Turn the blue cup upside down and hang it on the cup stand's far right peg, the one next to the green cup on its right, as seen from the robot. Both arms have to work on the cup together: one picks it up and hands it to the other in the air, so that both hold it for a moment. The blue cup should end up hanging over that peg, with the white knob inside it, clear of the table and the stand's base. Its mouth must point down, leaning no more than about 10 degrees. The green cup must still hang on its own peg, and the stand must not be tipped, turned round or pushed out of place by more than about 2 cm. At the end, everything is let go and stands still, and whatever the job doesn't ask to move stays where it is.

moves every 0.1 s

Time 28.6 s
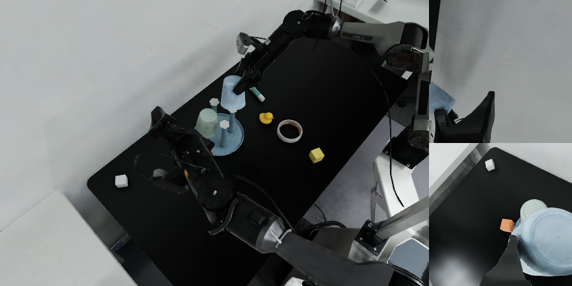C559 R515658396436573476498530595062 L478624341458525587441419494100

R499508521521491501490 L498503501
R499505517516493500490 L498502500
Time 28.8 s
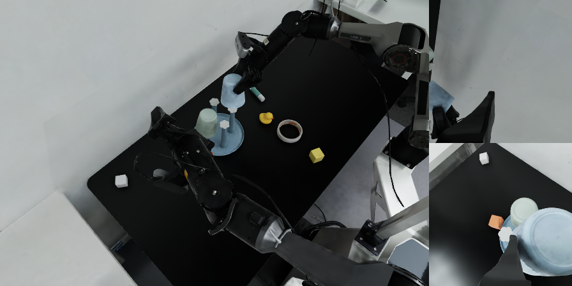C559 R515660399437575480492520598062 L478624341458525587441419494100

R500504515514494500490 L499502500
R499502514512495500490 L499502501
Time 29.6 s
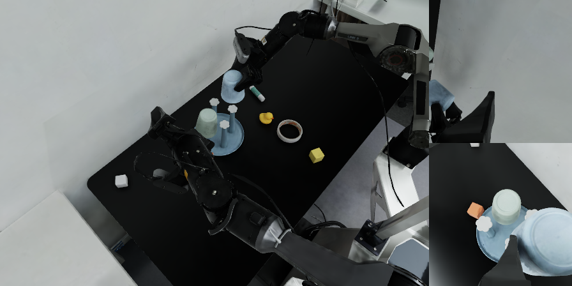C559 R515662404440579488482501598062 L478624341458525587441419494100

R499499507504499501490 L499502500
R499499504 L499502500
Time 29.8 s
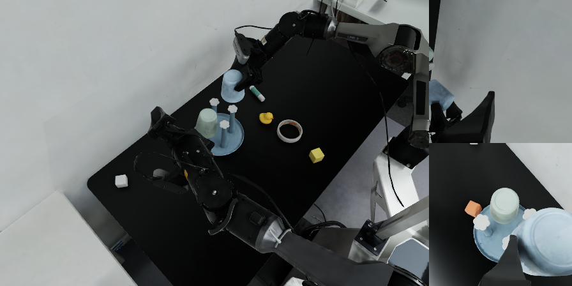C559 R515662405440579489481498598062 L478624341458525587441419494100

R499498504 L499502501
R499498504 L499502501
R499498504 L499502501
R499498504 L499502500
R499499503 L499502500
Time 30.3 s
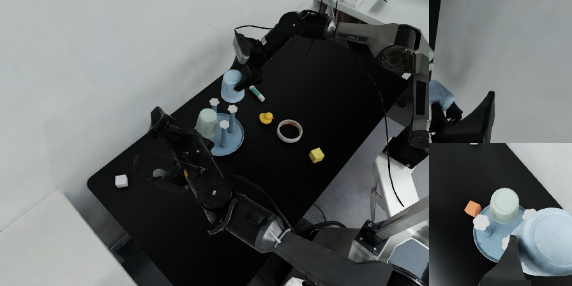C559 R515662405440579489481498598062 L478624341458525587441419494100

R499498503
R499498504
R499498503
R499499503
R500499503
R500499504
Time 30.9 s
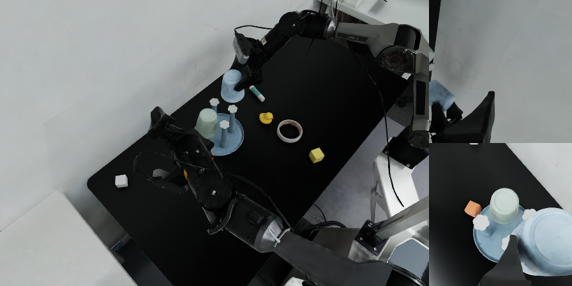C559 R515662405440579489480498598062 L478625341458525587441419494100

R499499503
R499499503
R500499504
R500499503
R500499503
R499499503
R500499503
R500499503
R500499503
R499498503
R500499503
R494499503
R488499504
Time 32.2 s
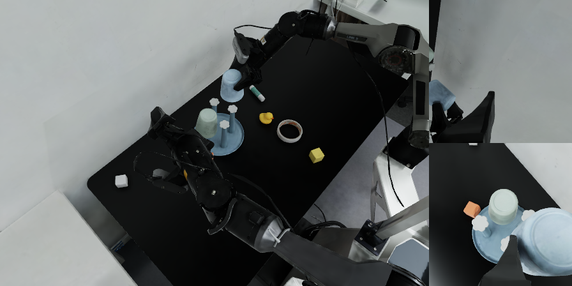C559 R514662406439579490480497598062 L478625341458525587441419494100

R477500503
R471502501501500499490
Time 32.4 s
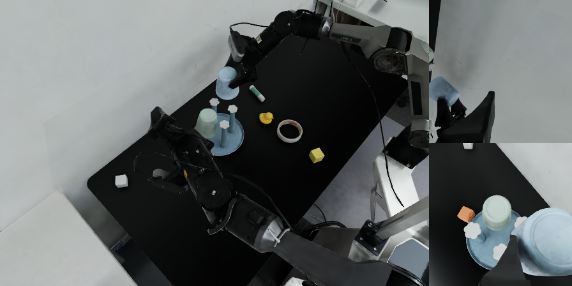C559 R509662408438578492481495598062 L478625341458525587441419494100

R472505498
R475508496
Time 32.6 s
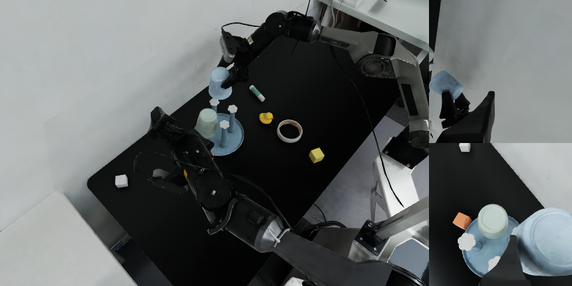C559 R504663408438578492481495598062 L478625341458525587441419494100

R484512496
R491516497
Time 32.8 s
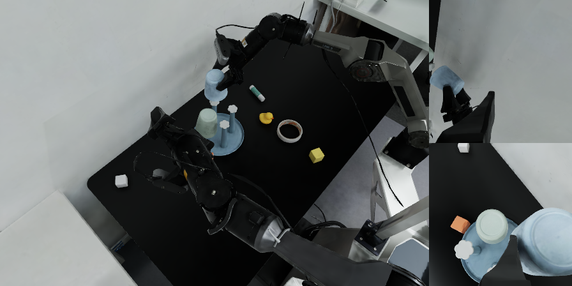C559 R501665408439579492481495598062 L478625341458525587441419494100

R496519497
R498519498
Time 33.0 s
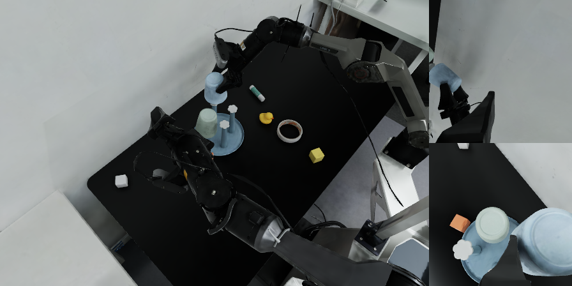C559 R501668408440580492481496598062 L478625341458525587441419494100

R498522498
R498524497
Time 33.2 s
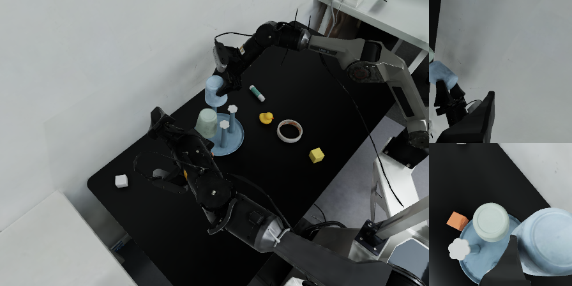C559 R502672408441580492481496598062 L478625341458525587441419494100

R498528497
R498533497
